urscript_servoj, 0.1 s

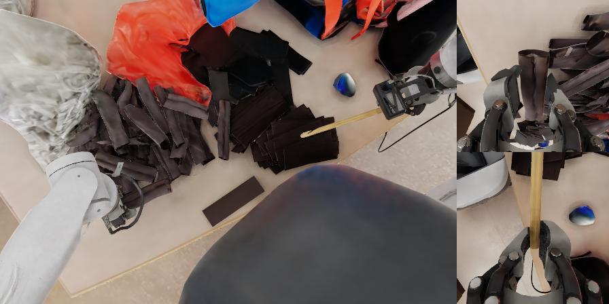R joints -66 39 27 -116 -54 -39 -18, 198 -442 158, 15 41 -90, 94 -34 0, 11. L joints -3 -57 14 -93 -157 42 65, 409 134 108, 0 0 -100, 97 -25 0, 28. Camera 184 15 989, 18 -15 -97, -64 -77 0
servoj([-1.1499, 0.6774, 0.4677, -2.0281, -0.9428, -0.6873, -0.3188]) # right
rq_move(232) # right
servoj([-0.0556, -0.9916, 0.2359, -1.6249, -2.7481, 0.7245, 1.1354]) # left
rq_move(195) # left

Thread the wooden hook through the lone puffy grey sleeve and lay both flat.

servoj([-1.1892, 0.6925, 0.5260, -2.0844, -0.8723, -0.6680, -0.2509]) # right
rq_move(255) # right
servoj([-0.0645, -0.9826, 0.2331, -1.6070, -2.7361, 0.7580, 1.1276]) # left
rq_move(255) # left
